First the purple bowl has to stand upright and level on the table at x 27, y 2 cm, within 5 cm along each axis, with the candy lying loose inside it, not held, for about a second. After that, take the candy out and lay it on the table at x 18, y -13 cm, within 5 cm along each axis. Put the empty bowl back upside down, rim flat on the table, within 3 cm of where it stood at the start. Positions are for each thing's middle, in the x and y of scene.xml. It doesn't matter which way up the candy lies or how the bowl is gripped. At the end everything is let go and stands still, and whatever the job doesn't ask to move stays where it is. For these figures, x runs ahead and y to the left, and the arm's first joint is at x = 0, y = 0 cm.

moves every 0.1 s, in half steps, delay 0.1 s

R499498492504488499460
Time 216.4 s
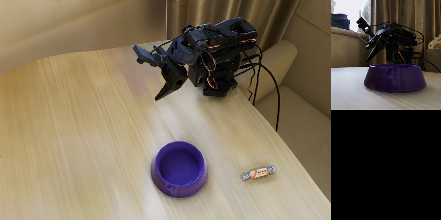C557 R494633341448582476536495407115

R499496482510474498460
R501488461520448498460
R502484445528426499460
R506484436528418499469
R512484433530414498481
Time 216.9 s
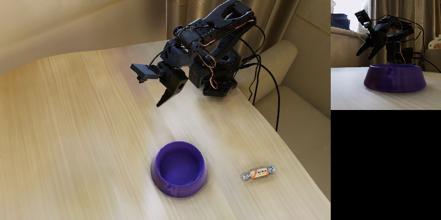C557 R495630332463589471575510434049

R519484431527412501494
R523486430527414501500
R532490433527412501500
R539492436525412501500
R545496438523412502500
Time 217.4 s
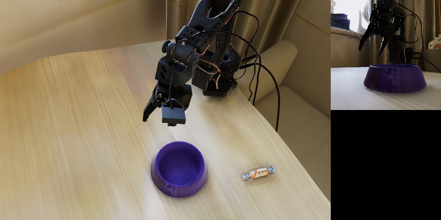C557 R501626315485595474598519511043

R551498437523412502500
R558500442523412502500
R563502445521412502500
R568504450519412503500
R575506453519410503500
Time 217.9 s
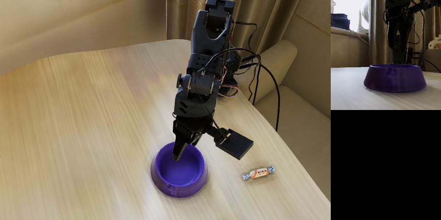C557 R515626300499599487559511580043

R568508463516420501500
R562508472514432499500
R546508483510454500500
R530506488504472499500
R515504495502486500500
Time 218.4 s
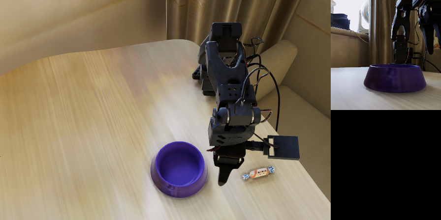C557 R528627294502600498513502599043

R510504498502494500500
R506504501
R506504501
R506504501
R506504501
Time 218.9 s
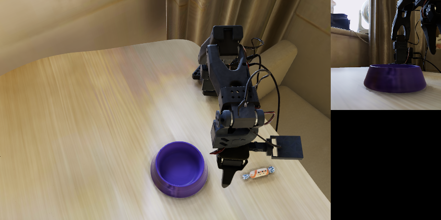C557 R528627294502600498512501599043

R504504499
hold
hold
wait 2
R513500502500492500500
R525502501500488500500
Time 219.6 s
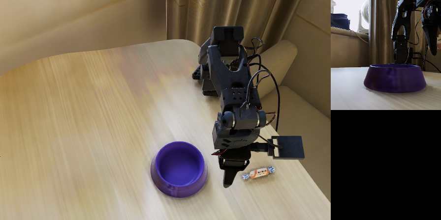C557 R530627294502600499509501600043

R554504508500474500500
R576506514500464500500
R577512520500462500500
R567516520500468500500
R539528513500482500500
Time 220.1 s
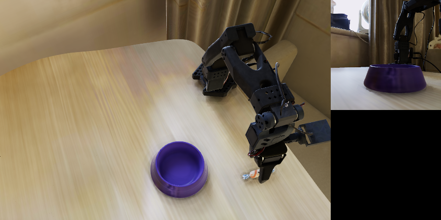C557 R547629297502600500480501598043

R513538506
R499542504
R496540503
R498534502
R498530502
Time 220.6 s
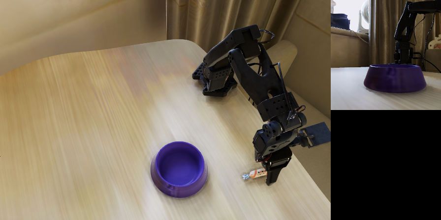C557 R549639298502600499476501597043

R498516500
R496506501
hold
hold
R500500488500502500460
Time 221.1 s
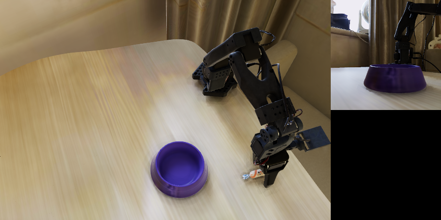C557 R549641298502600500476501597043

R503498473500502500460
R502496479500500500470
R499498494500500500490
R498500498500502500492
R498500498500502500492
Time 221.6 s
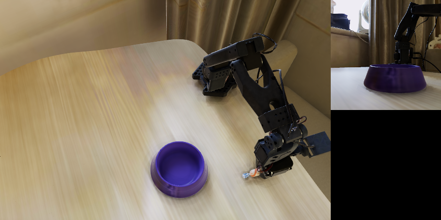C557 R550641295502600500476501597009

R498498498500502500492
hold
hold
hold
R498486498
R498472500498500498492
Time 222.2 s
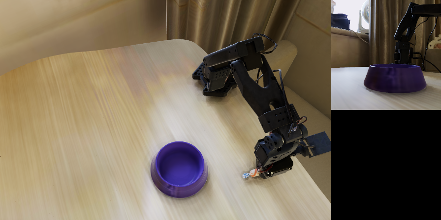C557 R550640295502600501476499597009

R485444495494506499492
R469420490493514497492
R433438482494530499492
R407462483496544499492
R393480492500550500492
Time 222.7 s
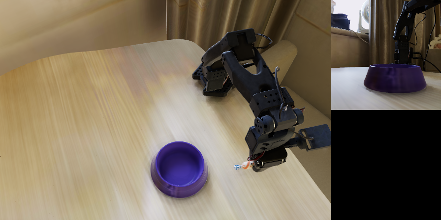C557 R537628293502600499496501600009

R394486500500548500492
R396492512502548500492
R398490519500550500492
R421504521500540500492
R443520521502528500492
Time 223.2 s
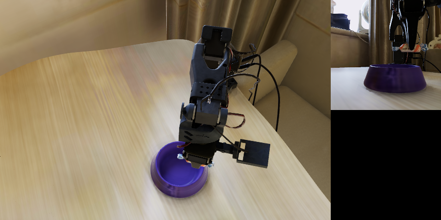C557 R511626296501600499537501593009

R472536512502514500492
R491540504
R502544502
R500544502
R500538502
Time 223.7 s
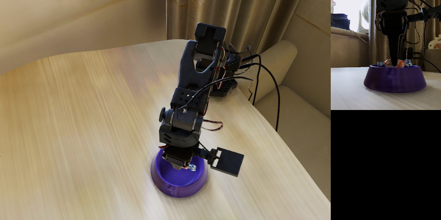C557 R507635297501600498543501590009

R502530502
R500516502
R500506502
hold
hold
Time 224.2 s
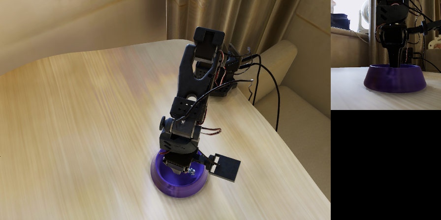C557 R508639297501600499543501590009

hold
R500498502500500500522
R501496504500502500522
R503484504500500500518
R502470502498498500505
R510454519493498503500
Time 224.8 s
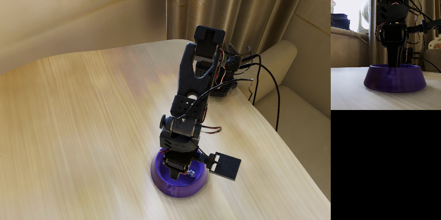C557 R508637298502600500543500590029

R517444535485498505500
R524466552479496508500
R528494560475496509500
R523504548483496505500
R518502529491496504500
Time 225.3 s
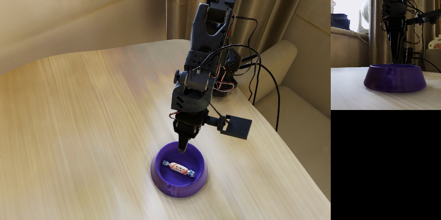C557 R512630310495598483542518589029

R510500512494498501500
R507500503
hold
hold
hold
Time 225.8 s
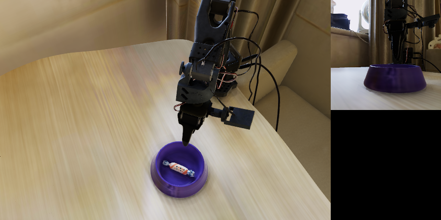C557 R513630312495598481541520589029

hold
hold
hold
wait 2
R500510500
R498516498
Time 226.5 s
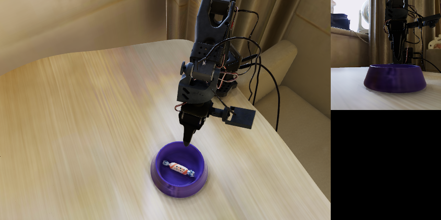C557 R513630311494598479541522589029

R500530498
R500540498502498500500
R500532502
R501524504
R500514502
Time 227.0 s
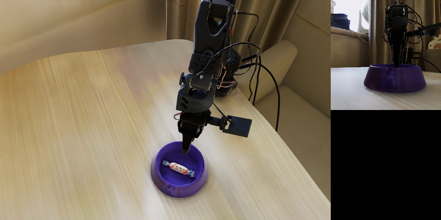C557 R513637310494597477540523588029

R501506504
hold
R500504502
hold
hold
hold
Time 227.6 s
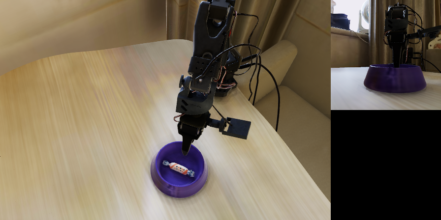C557 R513637310494597478541522589029

hold
hold
R497500496500500500471
R494500489500500500471
R497500493500500500482
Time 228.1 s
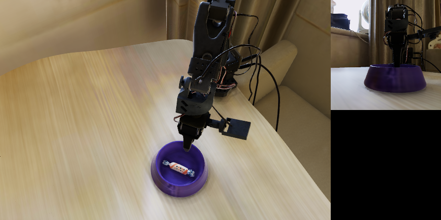C557 R513638309495598479541521589016

R498500498500500500486
R498500500500500500486
R498500500500500500486
R498488500
R498478500
R478458500500512500490
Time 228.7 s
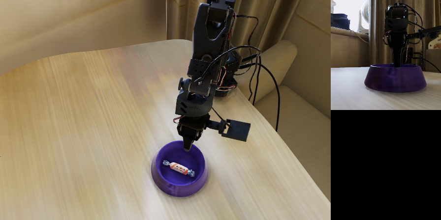C557 R513637310495598482541519590016

R459442500496524501490
R425460514494544503490
R402484531496558503490
R395494548498564502490
R403496557498562502490
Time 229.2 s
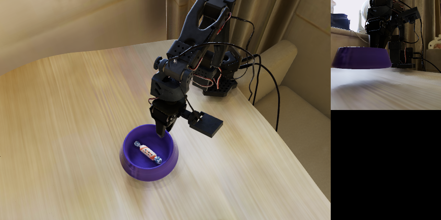C557 R495629316488598484571520567016

R418502562498556502490
R430506562498550502490
R455524543500532502490
R472536526498520502490
R490534512500510500490
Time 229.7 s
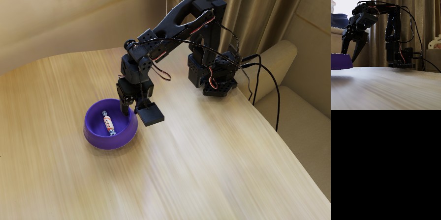C557 R480634328482598489590521539016

R495524507
R496510503
R496502503
R496498503
R496498503
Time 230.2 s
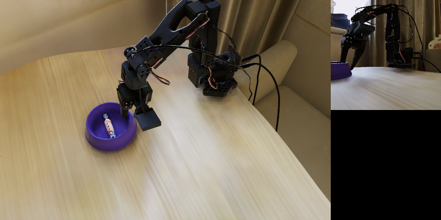C557 R480638328483598490590520538016

R496498503
R496498503
R496498501
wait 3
R504500501500500500519
R509498502500500500519
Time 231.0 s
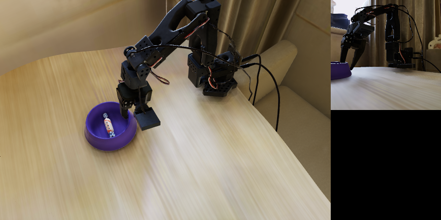C557 R480638329483598490591520537017

R505488503499500504516
R504484501497498505500
R502470502496500509500
R504460501494500511500
R504468501496498509500
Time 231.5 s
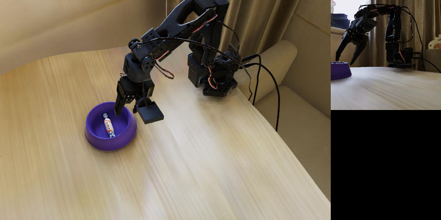C557 R480631329474595485589530536033

R504482501499498504500
R504492501
R504498501
hold
hold
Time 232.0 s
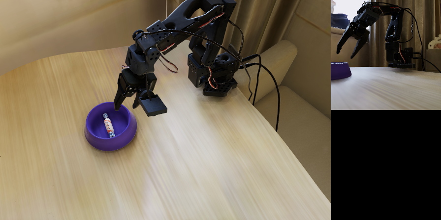C557 R480628329472595484588532535033

hold
hold
R491500496503502493500
R480500490506502487500
R455500480514504475500
R437502471518504464500
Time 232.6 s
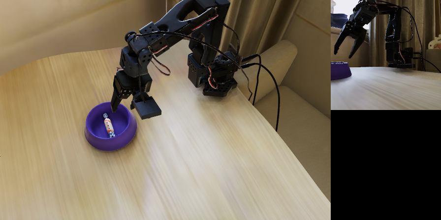C557 R477629327483598490591519537033

R449518477513504473500
R462536485510504478500
R483544495506504489500
R494542499
R498536500502502498500
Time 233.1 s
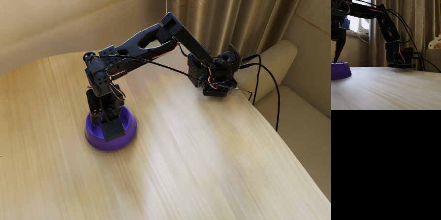C557 R469636324497600497593503536033

R501532504
R498518500
R498506500
R500504502
hold
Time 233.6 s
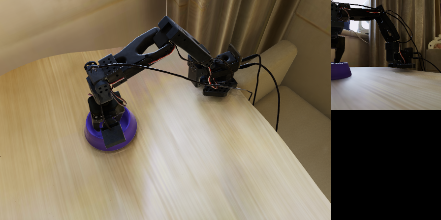C557 R469639324500600498593501536033

hold
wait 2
R491502498500500500467
R483502495500500500467
R487498496500500500479
R496498499500500500492
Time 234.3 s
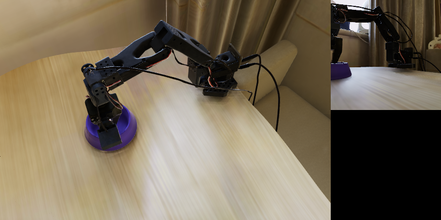C557 R467640323500600498594501535009

R500498500500500500492
R500498500500500500492
hold
R500484500498498502492
R500470500497498507492
R496438501494502511492
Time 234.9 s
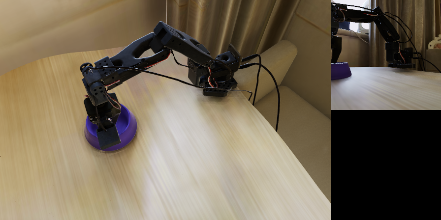C557 R467637323497600497594503535009

R499418504492506514492
R492442534494540509492
R487474561496574503492
R492496575497586494492
R495502572497584494492
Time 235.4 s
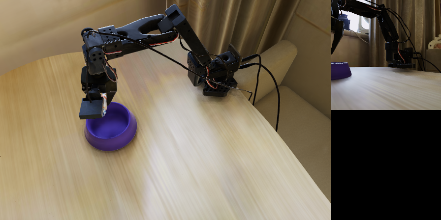C557 R466626334493600497599507491009

R502506573497584494492
R503506571497586496492
R509506570499586496492
R513504567499584496492
R519504566499586496492
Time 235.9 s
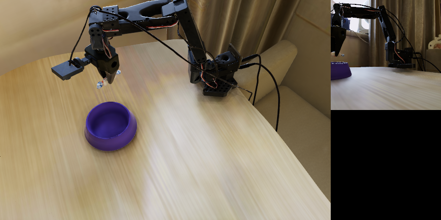C557 R467628353497600499562501421009

R520504563500586498492
R523514559500582498492
R525524554499578496492
R519540535499550496492
R509554517500524500492
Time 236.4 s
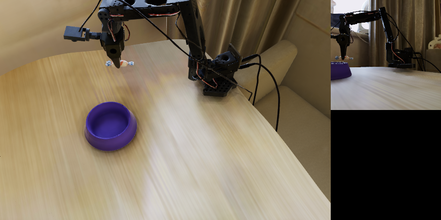C557 R472633367498600500497500400009

R507548503500510500492
R504534501
R500516500
R502506500
hold
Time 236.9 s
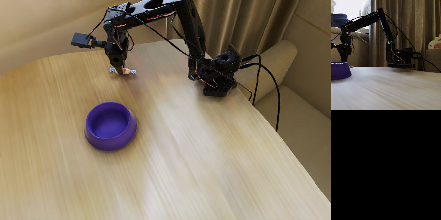C557 R473641368499600500493500400009

hold
R499500494500500500525
R500498490500500500525
R500484492500496500520
R499472494500494500505
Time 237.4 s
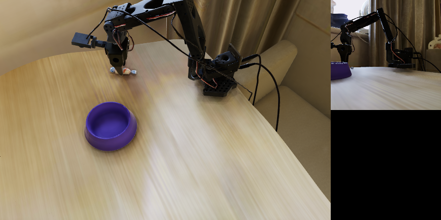C557 R473640368499600500491500400032

R495448487501500506500
R494426479501508508500
R492448449501528514500
R493480422496546519500
R505496409491550518500
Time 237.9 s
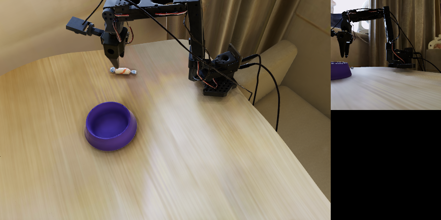C557 R473629358492600500470498405032

R512502412487552517500
R518504415482550514500
R523504420480548512500
R524502434481538508500
R524502446483532505500
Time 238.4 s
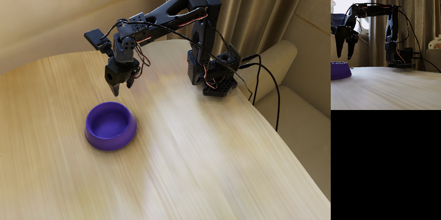C557 R477630338479597492430479432032

R518500464487520505500
R512500477492510501500
R506498487496504501500
R502496491
R501496496
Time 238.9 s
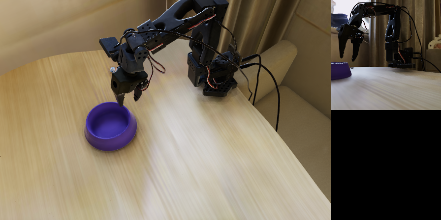C557 R479630334476596489422474442032

R503498495
R503498495
R501498494
hold
hold
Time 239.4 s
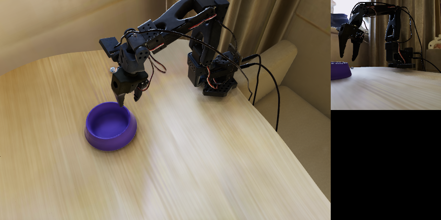C557 R479630333476596488423473442032

hold
hold
R500512498
R498522498
R498536498
R496546499
